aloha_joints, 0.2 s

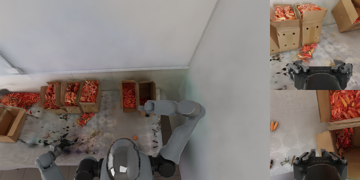R joints -118 -63 59 110 77 -35 -13, 467 -182 190, 25 2 -97, 96 -15 25, 16. L joints 110 -68 -91 -113 -14 28 69, 302 467 192, 76 -31 -57, -38 -93 0, 102. Camera -84 -37 1446, 55 -4 -83, -6 -100 1
[1.925, -1.181, -1.595, -1.979, -0.236, 0.493, 1.207, 1.00, -2.067, -1.093, 1.034, 1.928, 1.351, -0.619, -0.221, 0.16]

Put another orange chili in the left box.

[1.925, -1.181, -1.595, -1.979, -0.236, 0.493, 1.207, 1.00, -2.121, -1.170, 1.070, 1.998, 1.669, -0.667, -0.043, 0.15]
